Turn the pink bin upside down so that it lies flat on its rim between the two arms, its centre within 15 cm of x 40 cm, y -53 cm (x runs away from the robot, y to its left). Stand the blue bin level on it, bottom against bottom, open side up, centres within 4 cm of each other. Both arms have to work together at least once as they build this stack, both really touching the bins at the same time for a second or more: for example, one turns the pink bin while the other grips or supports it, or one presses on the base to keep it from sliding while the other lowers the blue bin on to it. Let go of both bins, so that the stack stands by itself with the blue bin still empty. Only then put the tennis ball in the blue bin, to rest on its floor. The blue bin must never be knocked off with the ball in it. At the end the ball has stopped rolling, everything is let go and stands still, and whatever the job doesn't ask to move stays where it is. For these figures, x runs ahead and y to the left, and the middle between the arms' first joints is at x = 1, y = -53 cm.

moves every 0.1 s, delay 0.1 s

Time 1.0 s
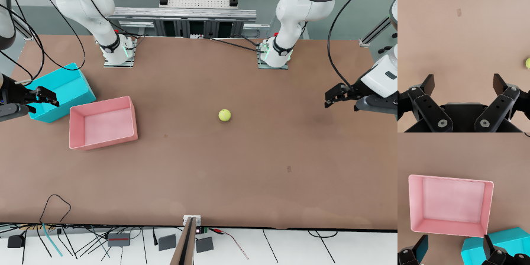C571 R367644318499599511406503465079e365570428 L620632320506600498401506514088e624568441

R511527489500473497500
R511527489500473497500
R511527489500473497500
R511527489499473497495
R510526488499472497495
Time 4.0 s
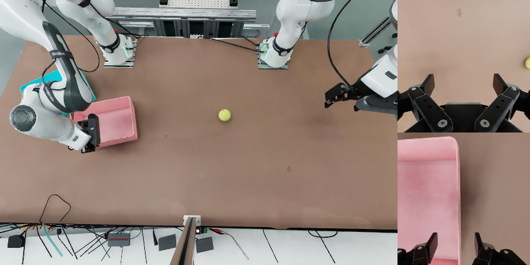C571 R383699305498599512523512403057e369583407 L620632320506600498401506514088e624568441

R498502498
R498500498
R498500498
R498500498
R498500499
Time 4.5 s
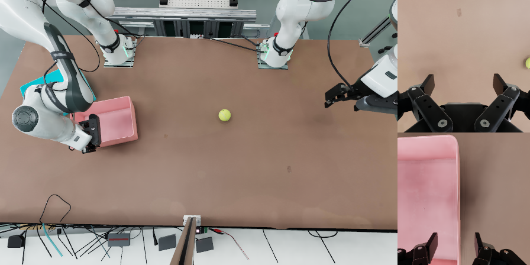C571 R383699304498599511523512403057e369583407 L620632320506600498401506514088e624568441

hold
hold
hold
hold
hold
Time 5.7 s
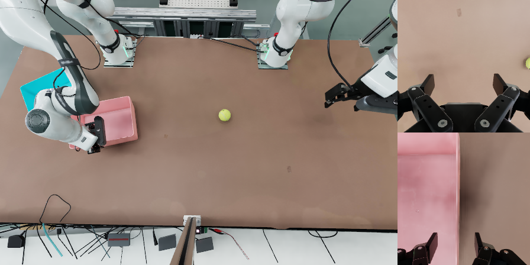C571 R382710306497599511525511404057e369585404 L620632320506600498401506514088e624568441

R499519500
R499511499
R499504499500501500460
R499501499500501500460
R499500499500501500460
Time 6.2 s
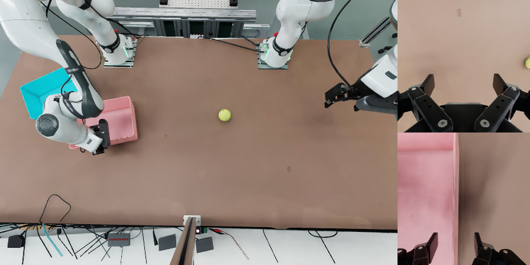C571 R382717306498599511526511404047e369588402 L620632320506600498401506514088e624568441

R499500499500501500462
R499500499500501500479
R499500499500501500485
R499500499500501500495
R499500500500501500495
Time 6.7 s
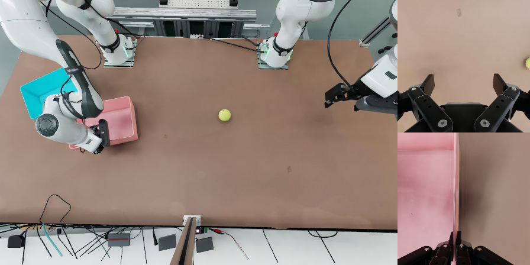C571 R382717306498599511525511404005e369588402 L620632320506600498401506514088e624568441

R499500500500501500495
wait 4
R500486500
R500473500
R503458500499502500495
R507445502
R511436506499502500495
R512447509
R520452511498504500495
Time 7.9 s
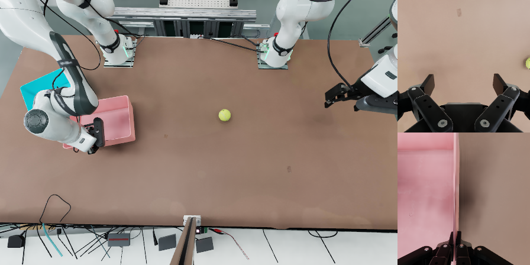C571 R382706303498600508523509403005e369585405 L620632320506600498401506514088e624568441

R528457512497507500495
R535457514495508500495
R529466515497506500495
R533468516495507500495 L491502502499499500500
R536470516493509500495 L482504504498498501500
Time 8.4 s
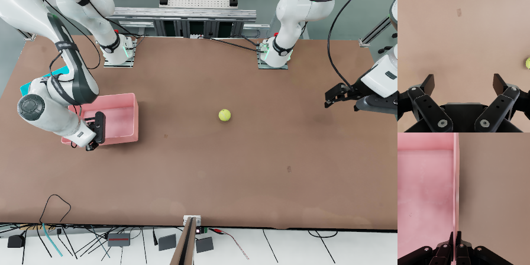C571 R391694303498600503515503401005e370580411 L620632320506600498401506514088e624568441

R541470515491511500495 L473506506497498501500
R545470515489511500495 L462507510496497501494
R544469515489511501495 L455508514494496502494
R542469515489511501495 L451507517494495502495
R530475514491508501495 L463504517495496502500
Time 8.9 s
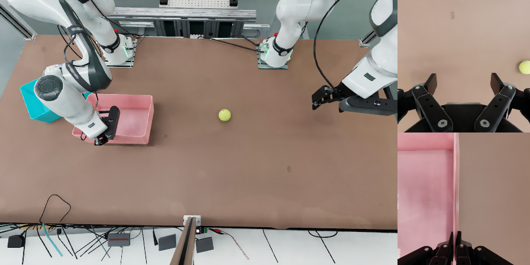C571 R406687305499600491500491400005e373576418 L609635320505600495401506512082e623567443

R530476512490506501495 L464504517495496502500
R531476511489506501495 L463505516494495502500
R537474511487506501495 L458506517493495503500
R531477512490505501495 L465505515495496502500
R533476513489503500495 L464505516495496502492
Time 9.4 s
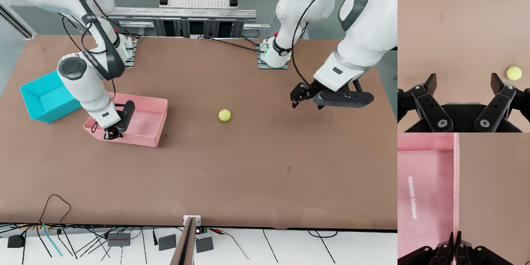C571 R419682306497598479490479403005e376574423 L595638323505599490400505508083e621566448

R534476511487502500495 L462505516494496502492
R538475510485501500495 L457506516494495503493
R530478511488501500495 L466505515495496502500
R531479512488499500495 L466505515495496502500
R531479510487498500495 L465505514494495502500
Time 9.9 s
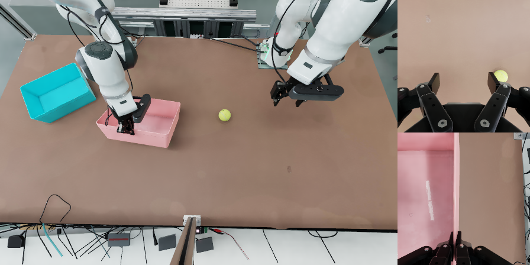C571 R433678308497594465487465407005e378572427 L580641327503599485400504503075e619566451

R534478509484497500495 L460506515493495502500
R527480510488497500495 L469504513494496501500
R527481511488496500495 L468504514494496500492
R526480509487494500495 L468504513494496499492
R529479508485494500495 L463505513493495500493
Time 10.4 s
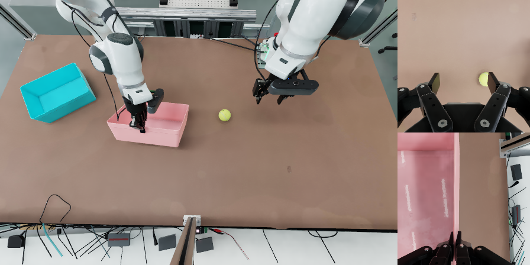C571 R445675309499587451491451413005e380572428 L565644330501598480400501499071e617566452

R522481508488495500495 L471503510494496500500
R523482508488494500495 L469505510494497500500
R524481506487493500495 L467506509493496500500
R526481505485492500495 L461507509493496500500
R521484505489494500495 L467507507494497500500
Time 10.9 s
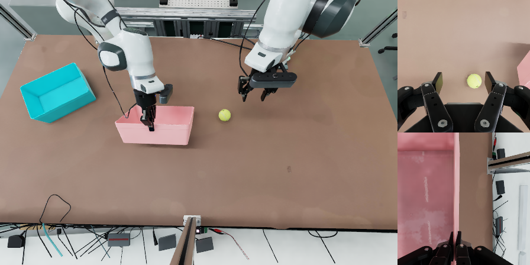C571 R455673310504578438497438422005e382572429 L552647334501597474400500494067e616566453

R522485505489494500495 L464508506494497500492
R525485503488493500495 L463509505494496500492
R530485502486492499495 L457510506494495501493
R525487501489493499495 L464508504495497501500
R527488500489493499495 L462510501496497501500
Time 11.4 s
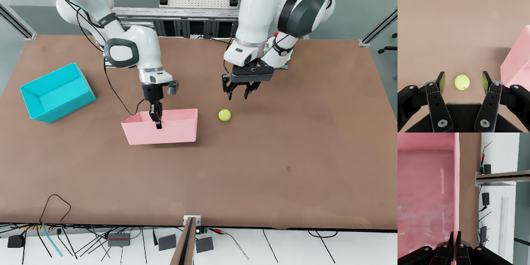C571 R463671312509568428504427432005e383572430 L539650338502595469401499490059e613567451

R530488499488492500495 L461512498495497501500
R533486497486492500495 L457514496495497502500
R530487496489493499495 L462512496496498502500
R526489494489495499495 L467514493498498501500
R521491493490496500495 L473513490
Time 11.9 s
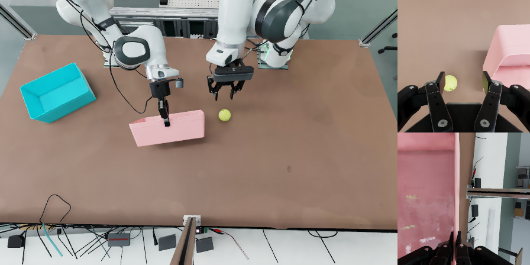C571 R472671315517559421509420441005e386573429 L527656340503594465401498487059e611568445

R518492492490497500495 L477513488
R517492493491498500495 L479512489
R516491493491498499495 L481509490
R515490494492498499495 L483506491498499501500
R514489494493498499495 L484504492497499501500
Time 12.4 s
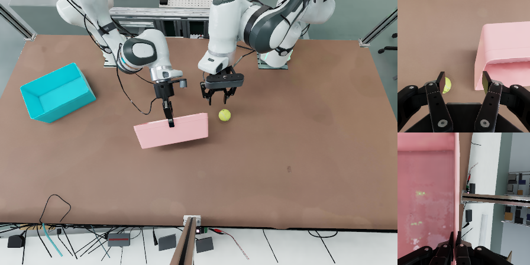C571 R476673315520553418511415448005e388574428 L521662338503594465401498486059e608571438

R513488494493499499495 L485503493497500501500
R512487494493499499495 L486503494
R513487494493499499495 L486503494
R512487494494499499495 L488501494
R511487494494499499495 L489500494
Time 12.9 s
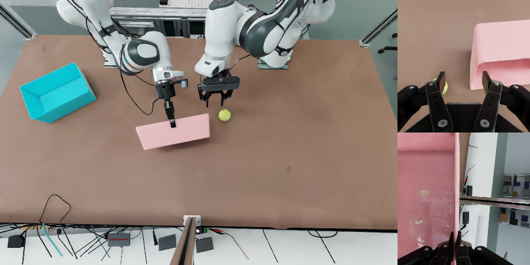C571 R477674315521550416511414451005e389575427 L519665337503593464401498486059e607572436

R510486494495499500495 L491498494
R509486495495499500495 L492497494
R509486495495499500495 L492496495
R509486495495499500495 L493496495
R508488496496500499495 L494497496
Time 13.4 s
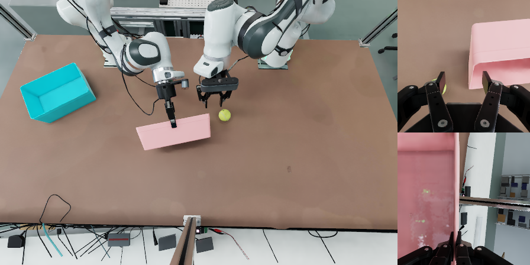C571 R478673314522548415512412453005e390575427 L517665336502593464401497486059e606572435

R505492497 L496499497
R502496498 L498500498
hold
R498502499
R498502500
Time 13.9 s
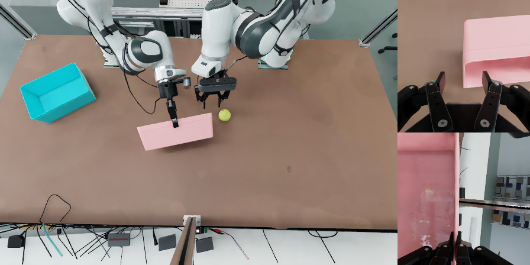C571 R480670313522546414511411456005e390575427 L516664335502593463401497486059e606573434

hold
hold
hold
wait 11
L502514495500499500495
L502528490500500500495
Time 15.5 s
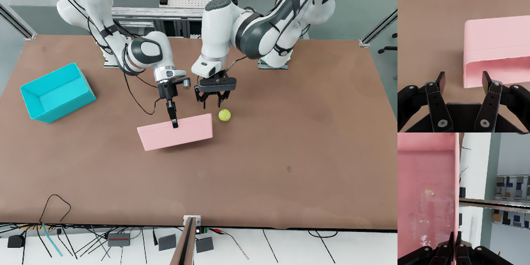C571 R480670313522546414511411456005e390575427 L516664335502593463401497486059e606573433

L501531490501500500495
L497540489
L495544488
L494541488
L494536490
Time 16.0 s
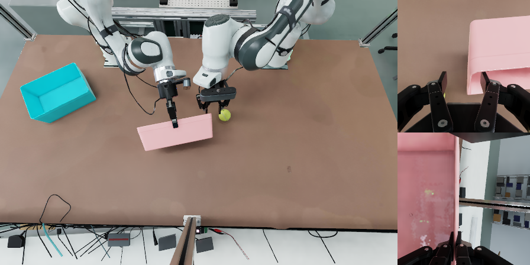C571 R480670313522546414511411456005e390575427 L518674331504593463401499485055e604575429

L494526493
L494517495
L494509496500500503460
L494505497500500503460
L494503498500501502460
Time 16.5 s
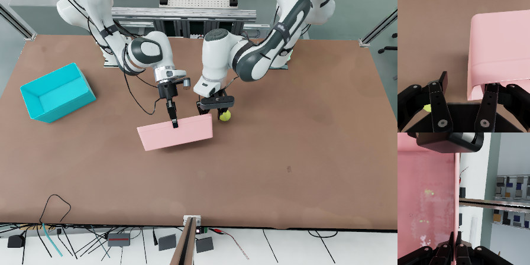C571 R480670313522546414511411456005e390575427 L518682329504593464401498486045e603578424

L495504498500500502464
L497504497501500502479
R498499499 L498504496501500501489
R497500498 L501505497
R497500498 L501504497
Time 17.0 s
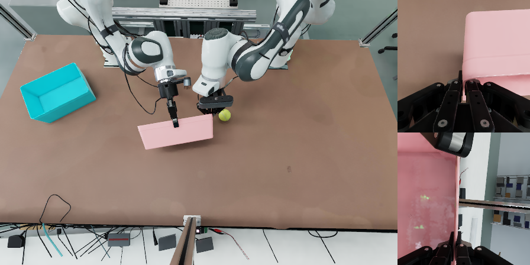C571 R480670314523546414511411456005e390575427 L516682329502593463401497486005e603578424

R498499499 L501504497
R498499499 L502504497
L502503498
L503503499
L504503499
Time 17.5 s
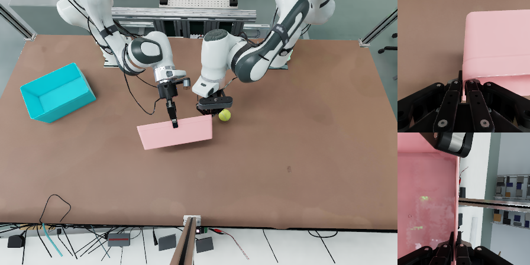C571 R480671313522546414510411455005e390575427 L516682329502593463401496486005e602579423

R500498501498500500495 L504502499498500499496
R500498502495500500495 L504502500496500499496
R499497504491500499495 L504502500492500498496
R499497508488500497495 L504502503488499497496
R500499512485500496495 L505503507486499496496
R501500516484500496495 L506504509484498495496
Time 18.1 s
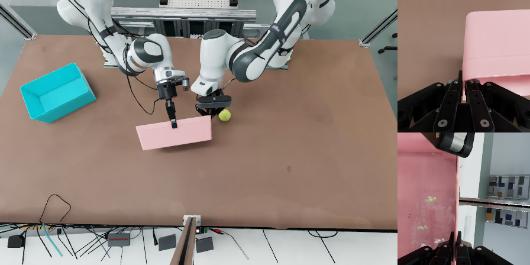C571 R479670313523538410510408463005e391575428 L515683327503590456401497487005e602579424

R501501517483500495495 L507505511484498495496
R502502517483499495495 L508505511483498496496
R504505516485499494495 L509506511485499496495
R506507515486499495495 L511508510486499496495
R507509512488499495495 L513509509489498497495
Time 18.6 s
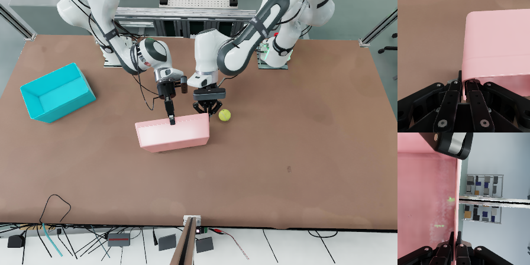C571 R476672317524518405506402483005e393576429 L513686328507579439401499488005e598579425

R507511509490499495495 L513510508491498497495
R507512506494499496495 L512510506494498497495
R506512503496499497495 L511510505497498498495
R505510502498499498495 L510509504498498498495
R504508501 L509507503
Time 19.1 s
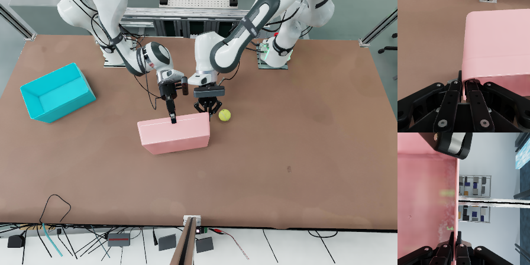C571 R477675320525510404504400491005e397578427 L514690329508573433401500488005e596580426

R504506501498500498540 L509505503
R504504501498500498540 L509503503
R504504501499500498539 L509503503
R504509503501499498526 L506503505
R504511503501499498513 L503503508
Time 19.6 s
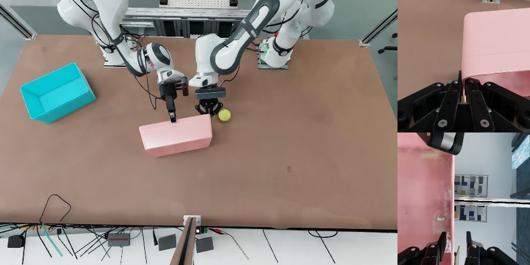C571 R477674319524507403503400494038e397578427 L516690328509573432401500486005e596580426

R503512502 L501502510
R502512502 L501502510
R501511501 L501503509
R501508500 L502503508
R501504499 L502503507
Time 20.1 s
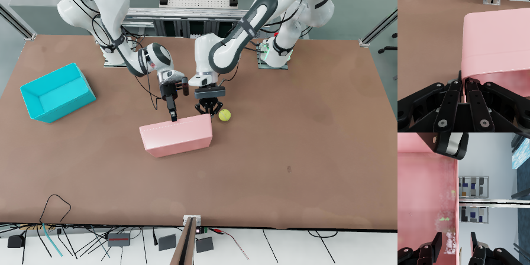C571 R478676320525508404502400493045e398579427 L516690329511572431401501486005e596580426

R501501498 L502503506
R501498498 L503503506
R498496512 L503503506
R495496527 L503503506
R487492538502500501500 L503503506
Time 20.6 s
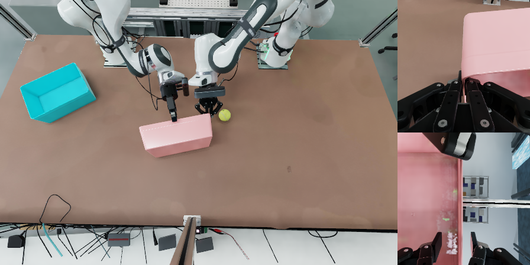C571 R478677321526507404502400493045e398579427 L516690329511571431401501486005e596580426

R476487546505501501500 L503503506
R466480548507502501500 L503503506
R467478537505503501500 L503503506
R460473525509502502500 L502503509499500500496
R454472513513502504500 L501502513497500500496
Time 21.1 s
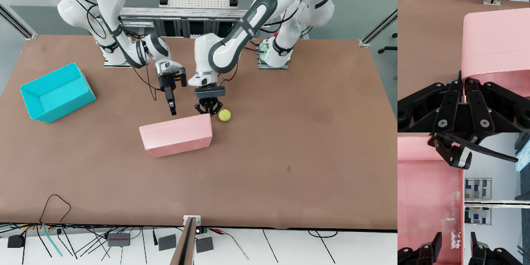C571 R475676333527511404502401489045e393574433 L516690329511571431401501486005e595580426

R448469505517502505500 L501502516495500499496
R442465500518503506507 L500502520493500498496
R441463500518503505507 L500503523492500498496
R443465503518503505507 L500503525491500498496
R459475506513502503500 L501504520494500499496
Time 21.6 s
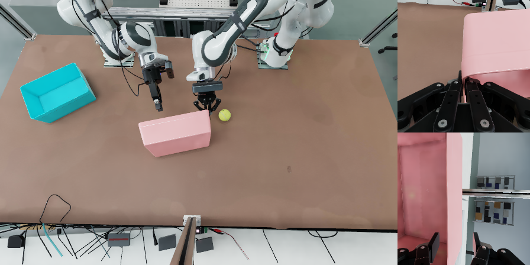C571 R459668331525532408507405469052e378567444 L514690333513564424401503486005e593580428

R461479508512503502500 L501504521494500499496
R459483508513505501500 L501505521493500499496
R454484507515507500500 L500505524491500498496
R464484507511505500500 L501505519494500499496
R461484509510507497500 L499506521492500498496
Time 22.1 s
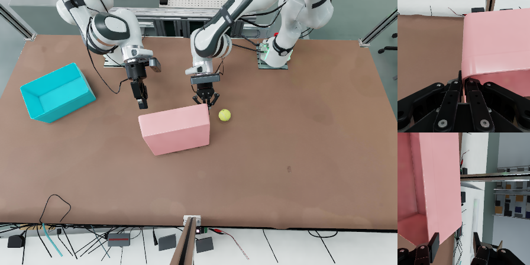C571 R445662329518547414507412453052e369565451 L513690340514553417401503485005e590580431

R458486512510511495500 L498507521490500498496
R461489513510511495500 L498506519490500498496
R458491515509514494500 L497508523487500497496
R455493517508517492500 L496510526485499496496
R453497518506520490500 L495512529483499496496
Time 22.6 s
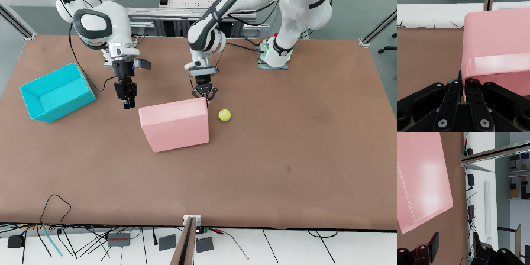C571 R431661329507557418493419442052e364564457 L512691347515539409401505485005e585582434

R452498518505522490500 L494514530481499496496
R465497516503515492500 L494511520487500497496
R469497516502515492500 L494511516489500497496
R471497515502515492500 L494509511491499498496
R471497514502515492500 L493507508491499498496
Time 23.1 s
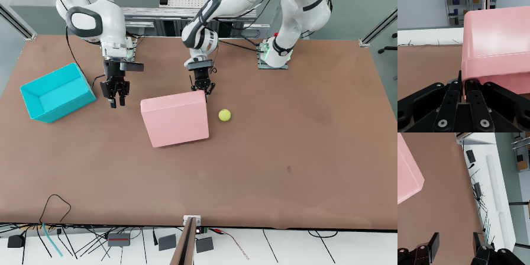C571 R418663331494562422473424441052e361564461 L510696358516518403401507485005e574589435

R479495513501511493500 L493505504494498499496
R481494512501510493500 L494503500497498499496
R483494512501509494500 L494500497
R483494511501509494500 L495499495
R485494511501508494500 L495498494
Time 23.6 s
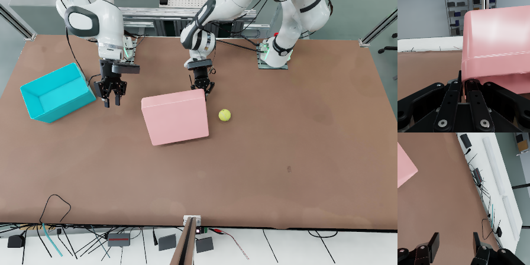C571 R411665333487564424461427444052e360565463 L510698361517510402402508484005e569594435

R485494511501507495500 L495498494
R486494511501507495500 L495499495
R486494511501507495500 L496499496
R488493511500506495500 L498500498
R491492510500504496500
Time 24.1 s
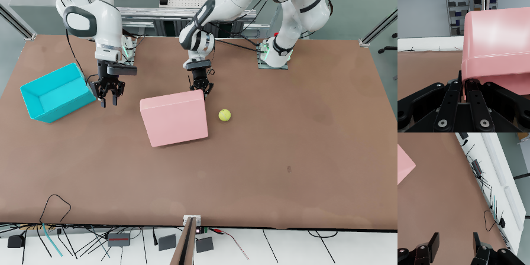C571 R407666333484566427455429446052e359565464 L508697360517510402402507483005e569594435

R493492510500503496500 L502501501
R495491509500502497500 L502502501
R495491509500502497500 L502502501
R496491509500502497500 L502501501
R496491509 L502501501
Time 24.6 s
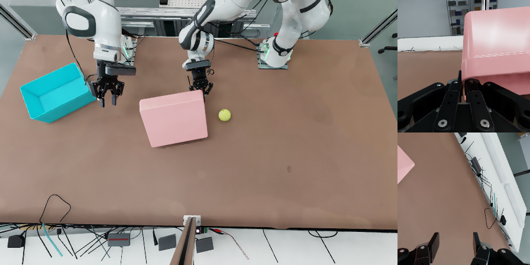C571 R406666334483566427452430447052e359565464 L508697360518511402402508483005e569595435

R496492508 L502501501
R497493506 L502501501
R498496504 L502501501
L502501501
L502501501
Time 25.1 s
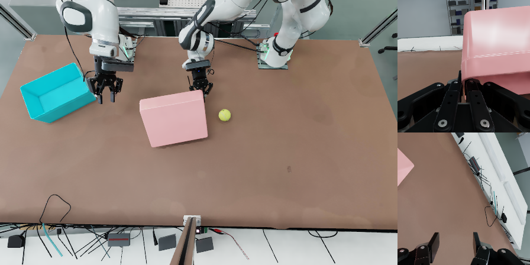C571 R405664336484566427449431448052e357565468 L508697360518511402402508483005e569595435

R501502497 L502501501
R501502497 L502501501
R502502497 L502501501
R502502497 L502500501
R502502497
R502502497
R502502497
R502502497
R502502497
R502502497
R502502497
